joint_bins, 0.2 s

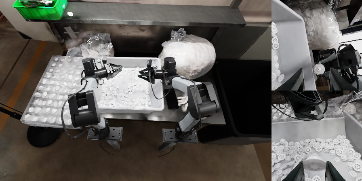R joints 17 93 48 19 -65 -23, 322 23 191, 11 98 -19, 99 -11 -2, 27. L joints 14 81 43 6 74 -44, 341 150 216, 46 -88 -14, -16 -24 96, 32. Camera -178 38 901, 48 1 -88, 4 -100 0

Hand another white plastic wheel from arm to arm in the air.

128 128 129 128 128 128 62 121 130 124 139 127 114 86
